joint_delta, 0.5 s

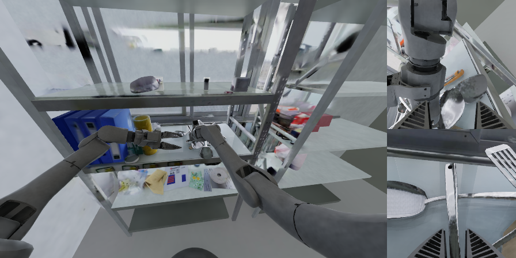R joints -11 4 -26 -76 26 -57 -25, 806 16 40, 80 14 -59, 22 -97 7, 25. L joints 36 56 12 -100 -12 -21 -58, 568 100 153, 36 -85 -39, -70 3 -72, 57. Base. Camera 51 22 541, 87 -1 -50, 0 -100 1

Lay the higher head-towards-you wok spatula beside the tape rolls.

R513508528435513418475475 L500500500500500500500501 B500500500
